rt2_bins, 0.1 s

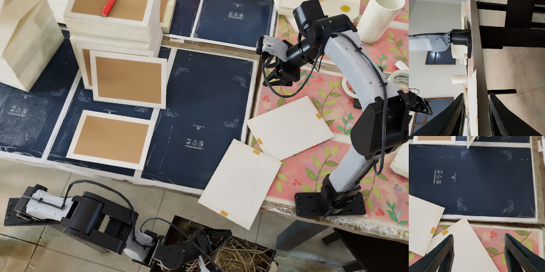R 319 -231 211, 8 56 -82, 99 -16 -1, 59. L -84 -108 9, 36 -93 -12, -11 8 -99, 30. Camera -256 -29 1026, 43 -2 -90, -3 -100 1

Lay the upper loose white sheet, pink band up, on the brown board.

0 127 128 128 129 129 129 100 130 127 128 128 128 128 177
